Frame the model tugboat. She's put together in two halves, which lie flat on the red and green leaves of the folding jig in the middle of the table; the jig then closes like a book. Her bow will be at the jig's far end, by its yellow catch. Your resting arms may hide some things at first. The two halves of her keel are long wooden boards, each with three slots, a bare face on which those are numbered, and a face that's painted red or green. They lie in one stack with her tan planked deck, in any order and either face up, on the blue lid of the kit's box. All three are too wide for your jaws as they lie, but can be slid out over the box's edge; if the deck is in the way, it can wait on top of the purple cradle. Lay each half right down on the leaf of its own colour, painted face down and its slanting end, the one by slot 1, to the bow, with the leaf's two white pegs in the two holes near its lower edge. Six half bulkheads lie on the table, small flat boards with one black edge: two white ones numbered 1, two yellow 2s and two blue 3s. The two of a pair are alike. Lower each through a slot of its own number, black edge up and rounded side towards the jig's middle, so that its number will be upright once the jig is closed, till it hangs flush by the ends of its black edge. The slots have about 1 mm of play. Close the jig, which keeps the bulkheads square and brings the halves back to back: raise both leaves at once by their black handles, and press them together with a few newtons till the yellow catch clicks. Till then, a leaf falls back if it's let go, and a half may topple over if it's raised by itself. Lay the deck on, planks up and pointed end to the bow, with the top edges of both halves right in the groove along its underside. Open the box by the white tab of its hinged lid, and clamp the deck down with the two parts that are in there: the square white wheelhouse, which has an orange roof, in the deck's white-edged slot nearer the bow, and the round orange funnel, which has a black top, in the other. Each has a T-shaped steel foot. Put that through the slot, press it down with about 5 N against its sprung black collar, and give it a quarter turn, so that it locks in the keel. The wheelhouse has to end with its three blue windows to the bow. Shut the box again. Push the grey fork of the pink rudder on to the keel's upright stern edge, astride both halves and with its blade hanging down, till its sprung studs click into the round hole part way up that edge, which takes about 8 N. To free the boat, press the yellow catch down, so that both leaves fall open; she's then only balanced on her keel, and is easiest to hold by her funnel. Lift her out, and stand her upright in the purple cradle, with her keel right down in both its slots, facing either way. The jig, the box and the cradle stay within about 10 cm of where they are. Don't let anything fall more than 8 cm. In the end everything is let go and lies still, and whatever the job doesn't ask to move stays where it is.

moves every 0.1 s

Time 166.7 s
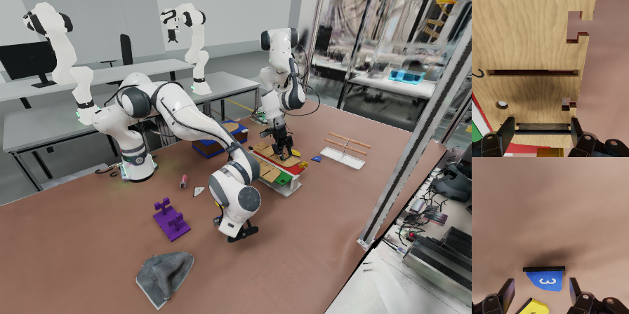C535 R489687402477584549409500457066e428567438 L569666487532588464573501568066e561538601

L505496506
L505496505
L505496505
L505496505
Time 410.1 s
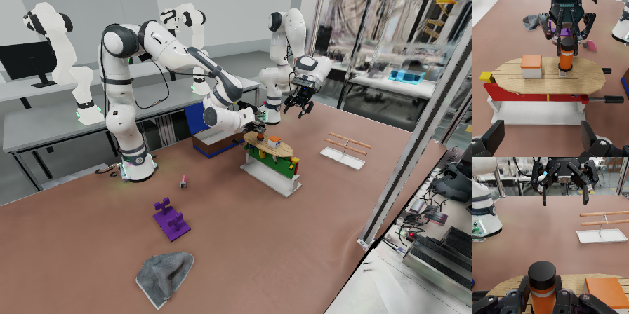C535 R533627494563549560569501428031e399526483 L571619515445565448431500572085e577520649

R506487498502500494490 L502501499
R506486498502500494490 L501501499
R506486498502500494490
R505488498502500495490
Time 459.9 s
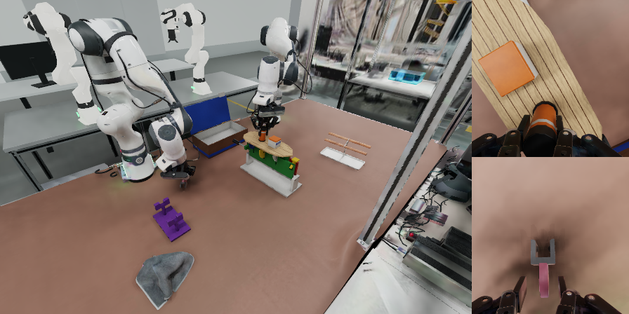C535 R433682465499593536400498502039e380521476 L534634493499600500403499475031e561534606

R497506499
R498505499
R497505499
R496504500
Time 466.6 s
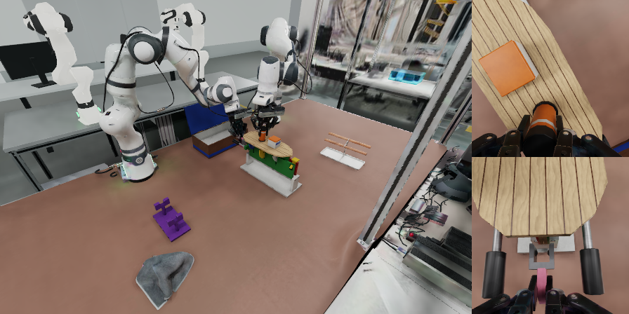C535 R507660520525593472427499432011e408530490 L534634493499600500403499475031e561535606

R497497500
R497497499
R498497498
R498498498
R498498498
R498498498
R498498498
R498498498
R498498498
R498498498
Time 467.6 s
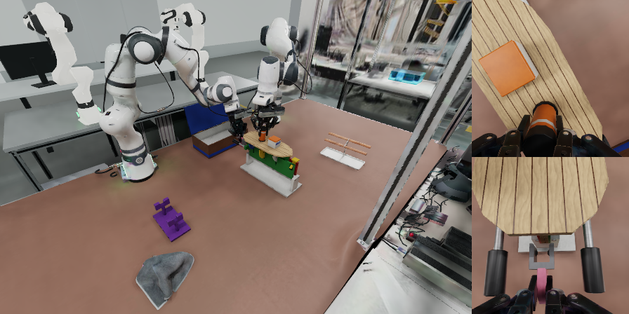C535 R507660521525593472427499431011e408530490 L534634493499600500403499475031e561535606

R497498498
R497499498
R497500498
R497501499
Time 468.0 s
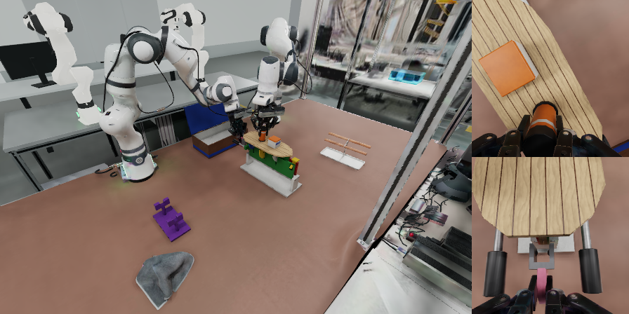C535 R507660520525593472427499431011e407530490 L534634493499600500403499475031e561535606

R498501499
hold
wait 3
R502500499
R504500497
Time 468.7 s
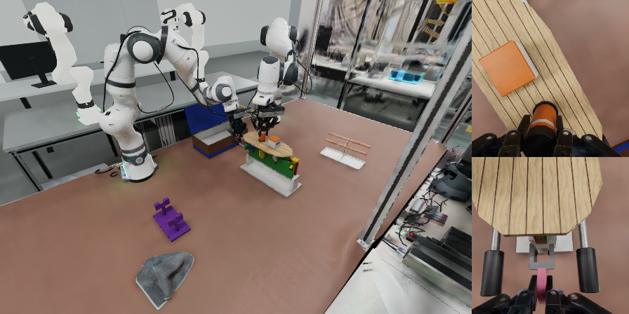C535 R507660520525593472427498432011e407530490 L534634493499600500403499475031e561535606

R506500495
R507500495
R509500495
R510500495500499500490
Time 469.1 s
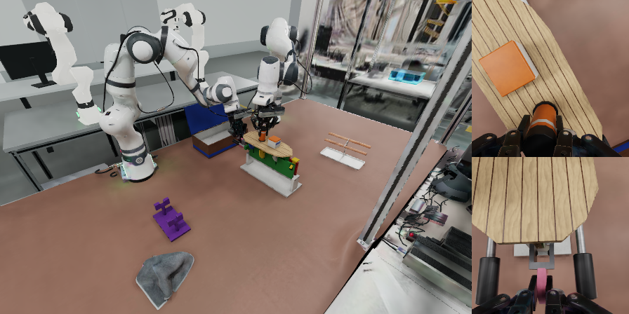C535 R507660518524593471426498433011e407530490 L534634493499600499403499475031e561535606

R511500496
R513500495
R513500495
R513500495
R513500495
R513500495
R513500495
R513500495
R513500495
R513500495
R510500498
R507500501
R504500504
R501500506
R503500508
R504500509
R504500509
R504500509
R503500508
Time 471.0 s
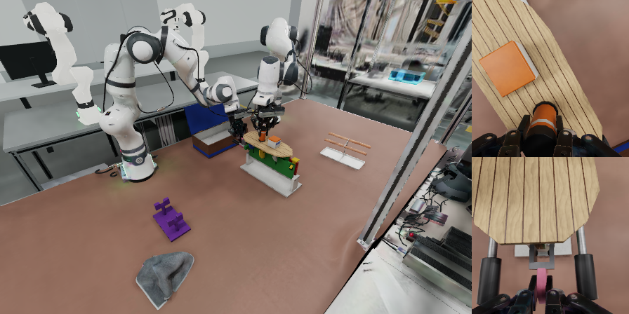C535 R507660518525592471427498432011e407530490 L534634493499600499403499475031e561535606

R503501508
R503501507
R502502505
R501503503
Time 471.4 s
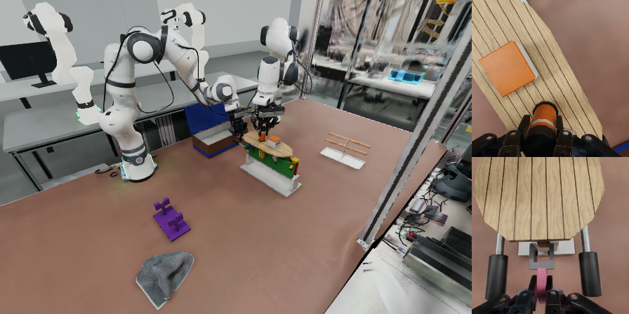C535 R508659520526592471427499432011e407530490 L534634493499600499403499475031e561535606

R501504502
R501504501
R501504501
R501503500
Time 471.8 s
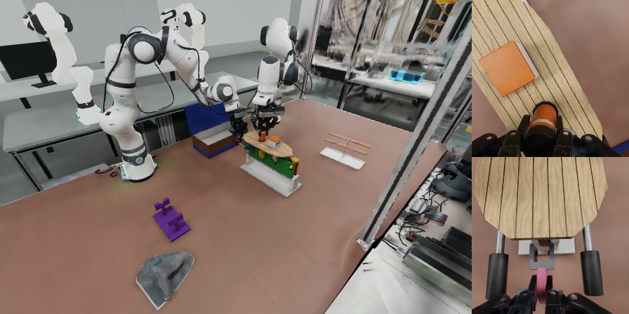C535 R508660520525592471427498432010e408530490 L534634493499600499403499475031e561535606

hold
hold
hold
hold
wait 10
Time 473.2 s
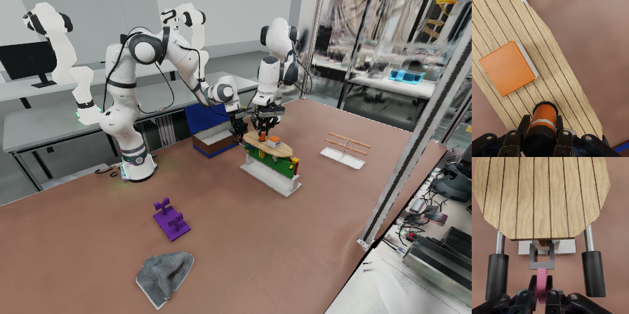C535 R508660520525593471427498432010e408531490 L534634493499600499403499475031e561535606

R500499498
R502499497
R503498495
R504498495
R505498495
R506498495
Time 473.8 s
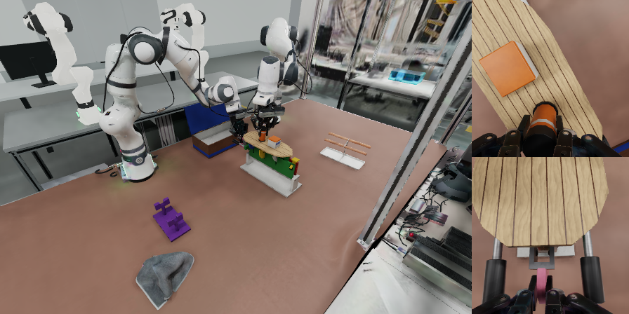C535 R509660519524593471427498432010e408531489 L534634493499600499403499475031e561535606

R506498495
R508498493
R508498493
R508498494
R508498494
R508498494
R508498494
R508498494
R508498494
R508498494
R510498492
R512498489
R514497487
R516497484
R518497482
R520497480
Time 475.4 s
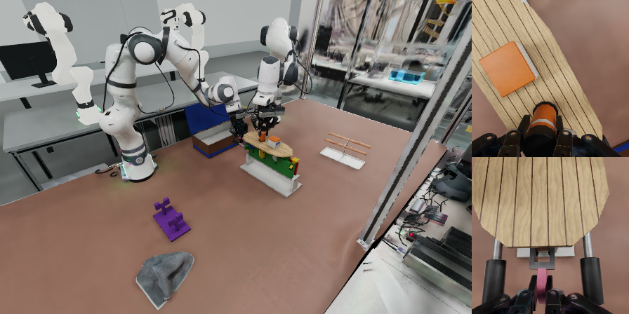C535 R509660518524593471428498431010e409531489 L534634493499600499403499475031e561535606

R520497480
R520497480
R520497480
R520497480
R520497480
R519497480
R519496480
R519496480
R517497482500500498490
R514497484
R511497486
R507497490501500498490
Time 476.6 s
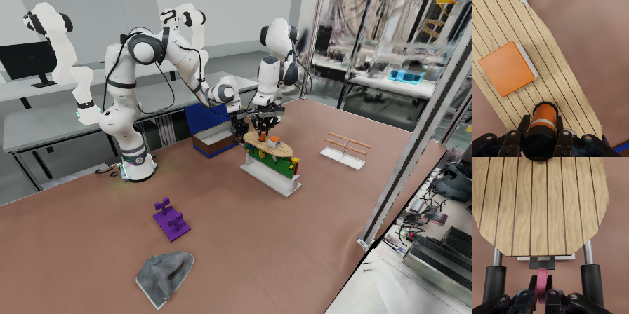C535 R510660517525593472428498431010e409531489 L534634493499600499403499475031e561535606

R503498493
R500499494
R498499494
R497499494
R497499494
R497499494
R497499494
R497499494
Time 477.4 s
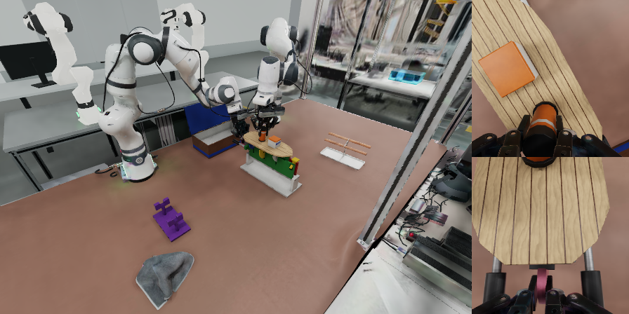C535 R511659516526593472428499431010e409531488 L534634493499600499403499475031e561535606

R496499495
R495499496
R494499497
R495499497
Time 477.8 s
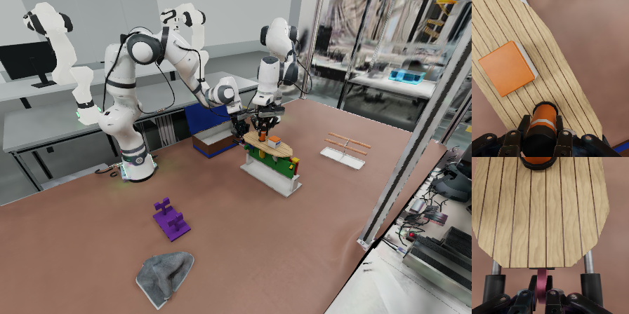C535 R512659515527593473428501430010e408530488 L534634493499600499403499476031e561535606

R495499497
R495499497
R495499497
R495499497
R498500496
R502501494
R505501493
R508502492498502501490
R508502492
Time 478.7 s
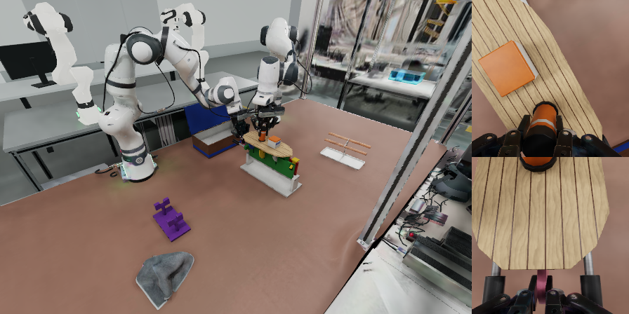C535 R512659515527593474428501430010e408530488 L534634493499600499403499476031e561535606

R507502493
R506502494
R506502494
R506502494
R506502494
R506502494
R506502494
R504502496
R502502499
R500503501
R498503503
R496503505
R494503507
R494503507
R494503507
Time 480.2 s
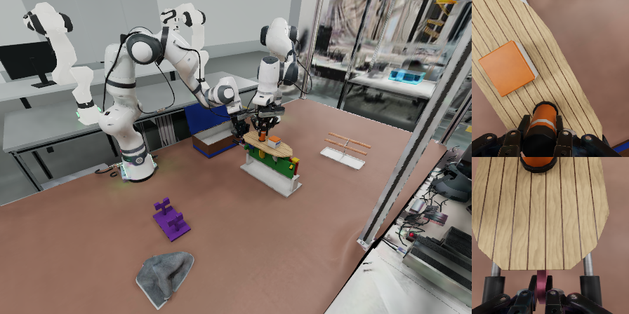C535 R512659515527592473429501430010e408530488 L534634493499600499403499475031e561535606

R495503507
R495503507
R495503507
R495503507
R495503507
R495503507
R497504506
R499506504
R501507503499502501490
R503509502
R503509502
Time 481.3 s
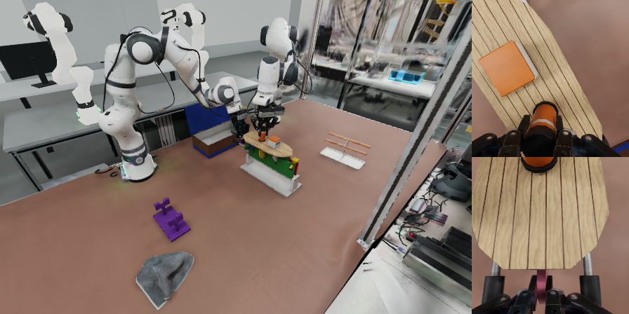C535 R512659515527592472429500430010e408530488 L534634493499600499403499475031e561535606

R503509502
R503509502
R503509502
R503509502
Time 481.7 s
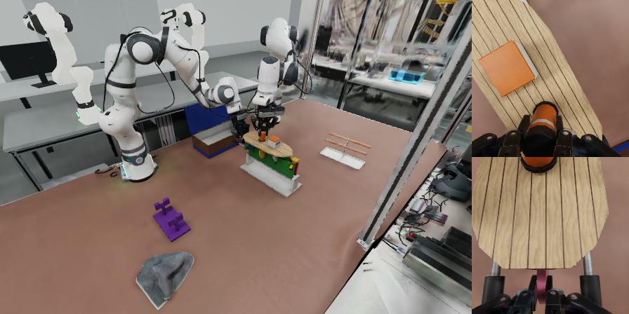C535 R512659515527592472428500430010e408530488 L534634493499600499403499475031e561535606

R503508502
R502508502
R502508501
R502508501
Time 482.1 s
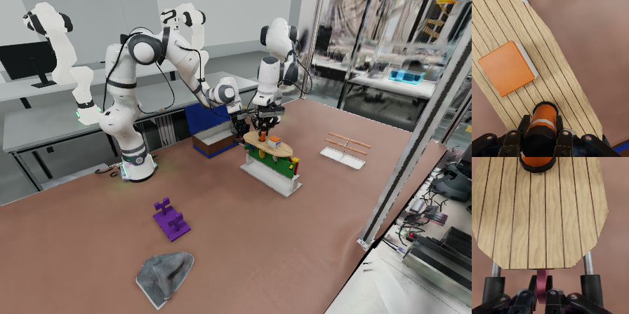C535 R512659515527592470428499431010e409531489 L534634493499600500403499475031e561535606

R502508501
R501504501 L500499500500500500520
R500500502 L500499500500500500520
R500499502502500501514 L500499500500500500520
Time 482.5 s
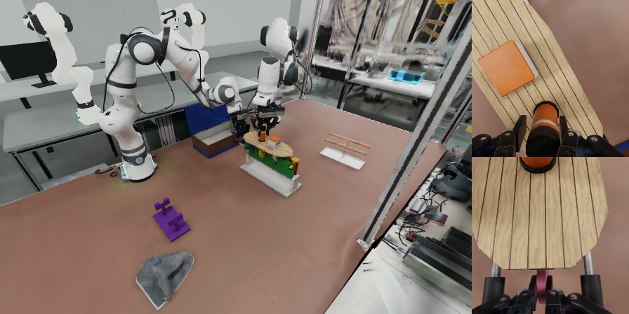C535 R512659515527592470427499431010e409531489 L534634493499600500403499475045e561535606

R500500502502500501507 L499499499499500500511
R500500502502500501507 L499497498
R501499504 L499496497
R502497506 L499496497
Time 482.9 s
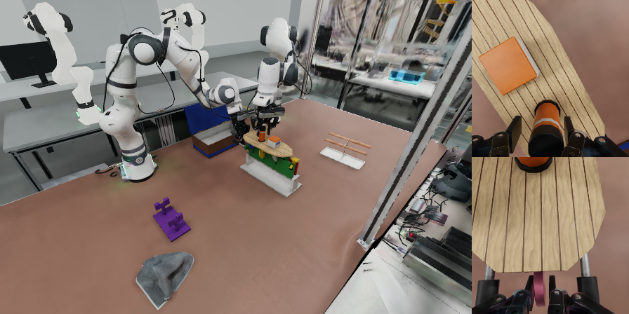C535 R511660514526592469427498432017e409531489 L534635494499600500403499475051e561535606

R502496507503499500500 L499496497
R502496507503499500500 L499496497
R502496507503499500500 L499497498
R502496506 L499498499
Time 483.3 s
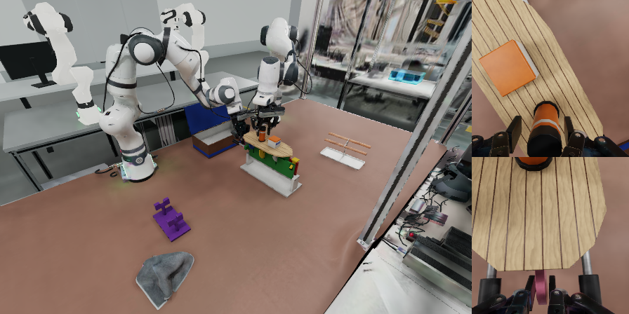C535 R512660515526592471427499432017e409531489 L534634493499600499403499475051e561534606

R502496504
R501497502 L500491500
R500498500 L500483500
L500467501
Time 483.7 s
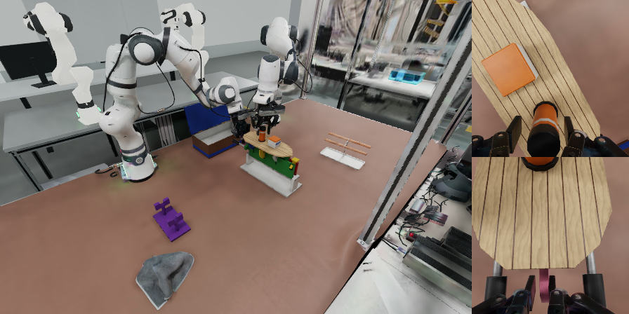C535 R512660516526592472427499431017e409531489 L534631492499600498403498475051e561534607

L500454502
R496493502 L503449501501503500500
R494488505 L505449498501505501500
R491481507 L513458488499512505500
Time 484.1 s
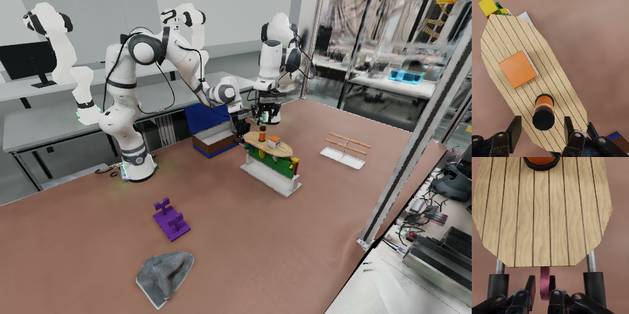C535 R512659517526593473428500431017e409531489 L534617492497600496403496478051e563532610

R489477508 L521467479497519509500
R486473507 L532474467494528514500
R485470508 L540478459491534517500
R483461510 L543488450486539518500
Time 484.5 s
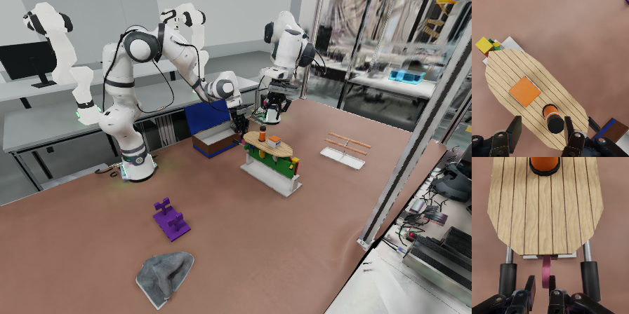C535 R510652520525593474428500431017e404529489 L542606484482598490402482505051e567532609

R481453512 L543498443483541519500
R483449505499504499532 L539517440479540518500
R486448498500508499532 L536532437477539518500
R496445486503516498531 L533546439475535516460
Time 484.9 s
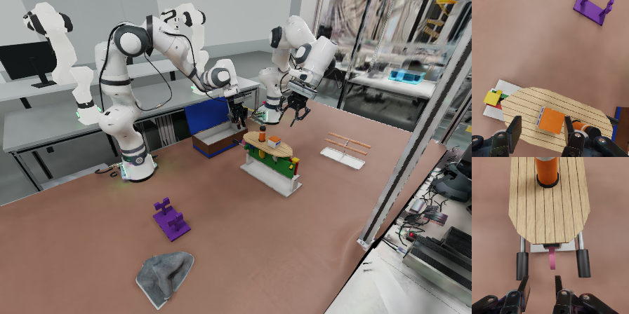C535 R507638524525593475425503434037e395525491 L556609470459589483417471548050e576538600

R505443479506522498518 L531553441475533515460
R514436473510529498507 L527554447476528513460
R520432469512534498500 L523551452478524512466
R524431467513538498500 L515547462483517509481
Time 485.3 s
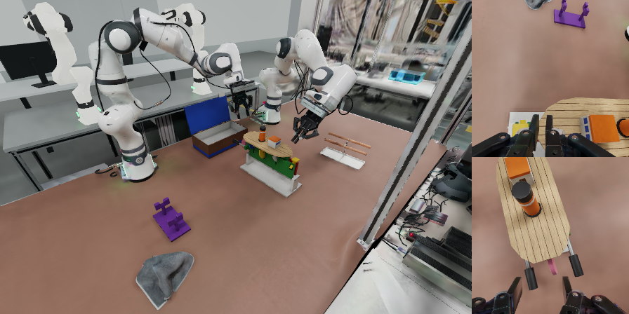C535 R511620517521596479411510457049e389523490 L565625458443579478438476575005e584550589

R526432468513541499500 L509544471488511507492
R528444468514545500500 L503535480493506505500e516531482
R530455468515548502500 L500527486495503503500e512523488
R534480468515551503500 L499515490497502503500
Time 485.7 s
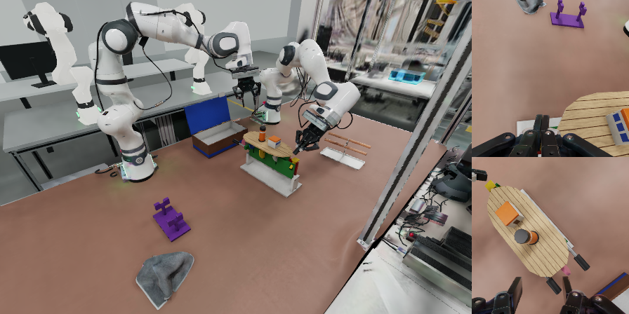C535 R517600507516598486401516500049e391524488 L566635453438575476444479580000e588558584

R538501467515552505500 L503508494498502501500
R540520468514551507500 L505504496
R540530469513550508500 L505503496
R535535473510544508500 L505504497
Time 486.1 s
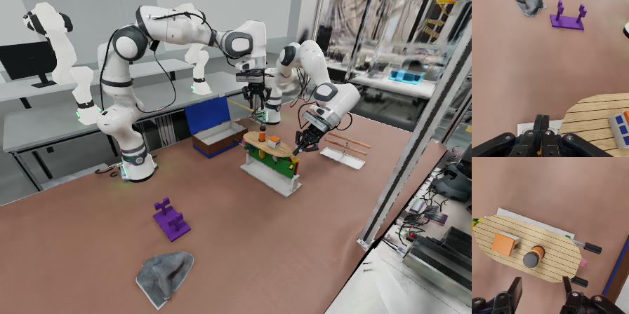C535 R526603497507600495413508548049e403528484 L565635452437574476444479580000e589559583

R530537478508538507500 L505506497
R521540486505527506500 L505506498
R513542493503518505500 L504506498
R507536497501511504500 L502504499
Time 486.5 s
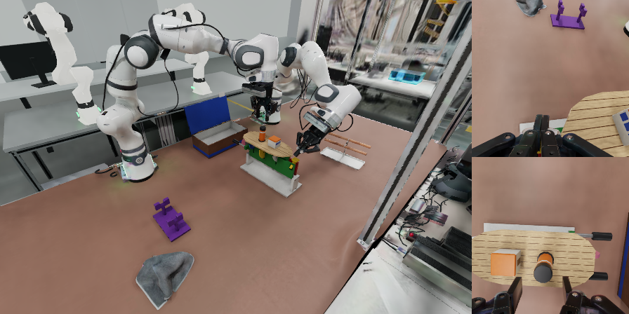C535 R532614492501600500426501568049e412533480 L567637451437574476445480581000e590560583

R505530500500508502500
R504520499499506501500
R502514499499505501500 L499498502
R500510499499504501500 L499499503
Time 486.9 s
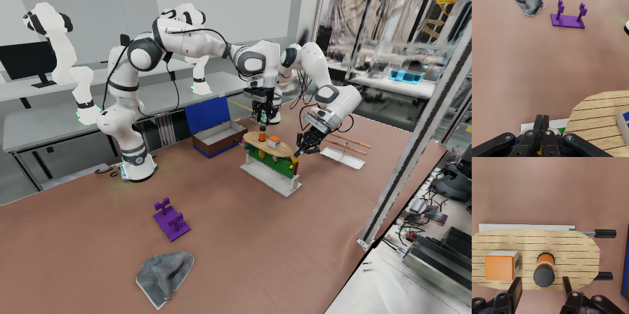C535 R533618493501600501428499569049e415534480 L567637451437574476445480581000e590561582

R500509499498504501500 L500499503
R500509499498504501500 L500500502
R500509499498504501500 L500500502
R500508499498503501500
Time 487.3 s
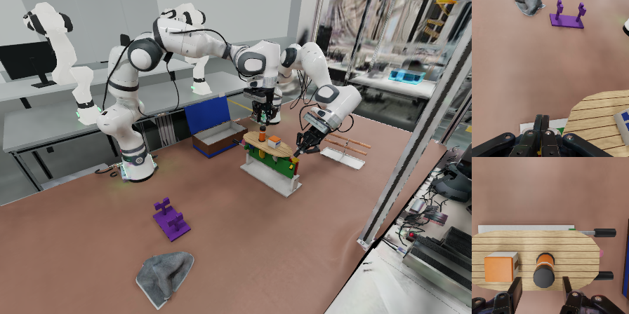C535 R533619493500600501430499571049e415534480 L566637451437574476446480581000e590561582

R500507498
R500504498
R501501498
R500499497
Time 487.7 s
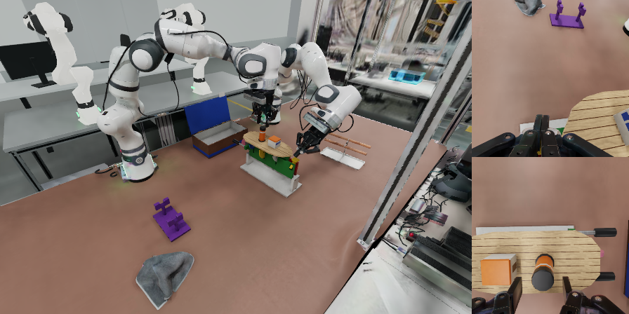C535 R533620493499600501431499572049e416535480 L566637451437574476446480581000e590561582

R500499497
R500499497
R500499497
R500499498
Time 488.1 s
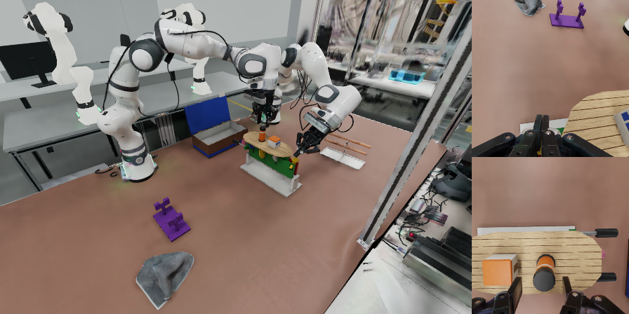C535 R533620492500600500431500572050e416535480 L566637451437574476446480581000e590561582

hold
hold
hold
hold
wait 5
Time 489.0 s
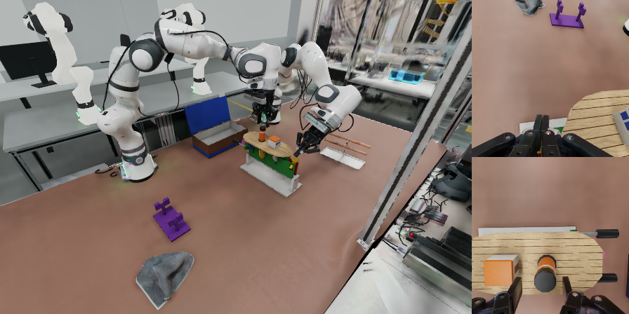C535 R533620492500600500430500572050e416535480 L567637452437574476445480581000e590561583

hold
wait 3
R499506502
R499513503
R499522503
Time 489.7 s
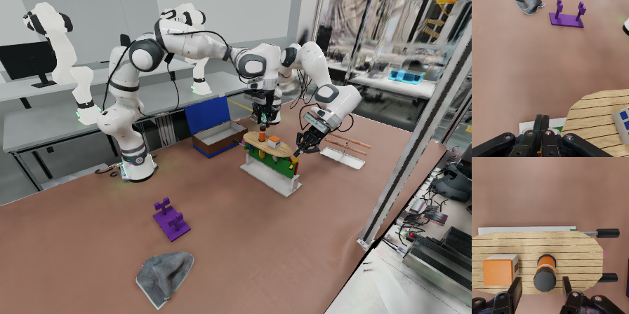C535 R533621493500600500430500572050e416535480 L566637452437574477445479581000e590561583

R499529503500501500500
R499532502
R500531502
R501528501
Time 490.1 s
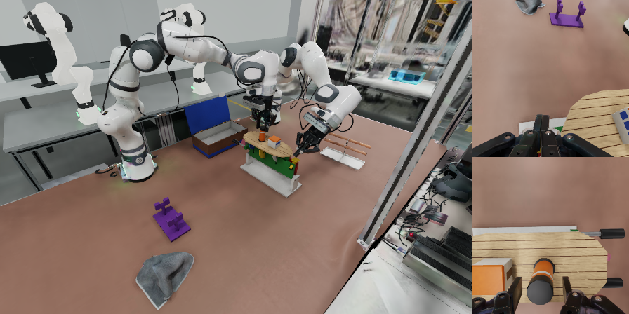C535 R533628493500600499431501572050e416535480 L566637452437574477445479581000e590561583

R502526501
R502519500
R502513500
R502509500
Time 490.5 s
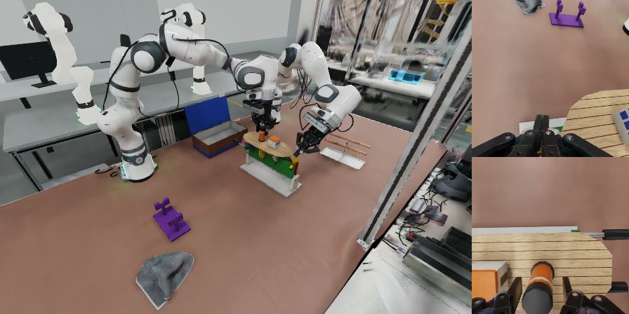C535 R533632493500600499431500572050e417536480 L566637452437574477445479581000e590561583

R502506500
R502506500
R502506500
R502505500
R501503500
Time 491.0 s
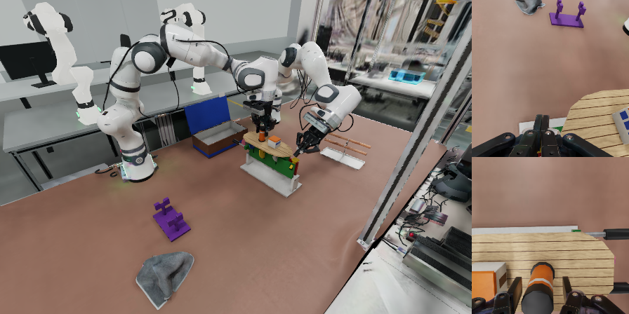C535 R533634493500600500431500572050e418536480 L566637452437574477445479581000e590561583

hold
hold
R501498499
R501498499
R501498499
R501498499
R501498499
R501498499
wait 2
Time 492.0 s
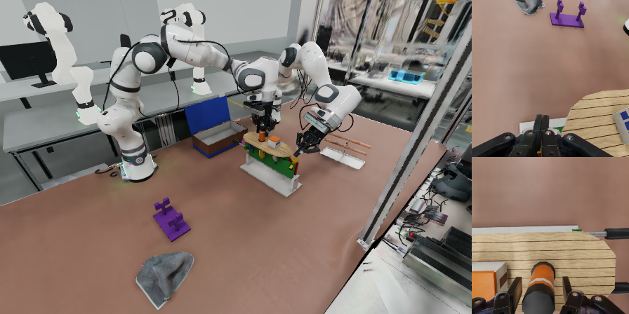C535 R533634493500600500431500572050e418537480 L567637452437574476445480581000e590561583

R500499500500500500468
R499500500500500500468
R499500500500500500470
R499500500500500500485
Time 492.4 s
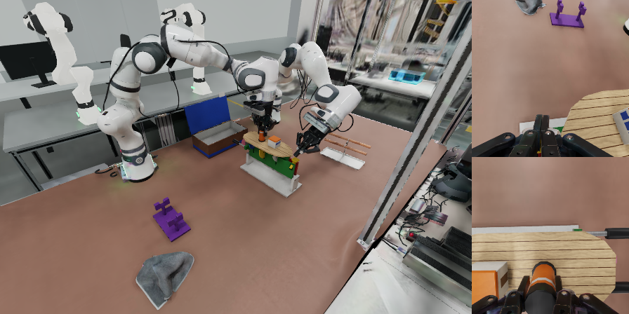C535 R533634493500600500431500572031e418537480 L567637452437574476445480581000e590561583

R499500500500500500487
R499500500500500500487
R499500500500500500487
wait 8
L500505500
L501510501
L501515501
L501518501
L501519501
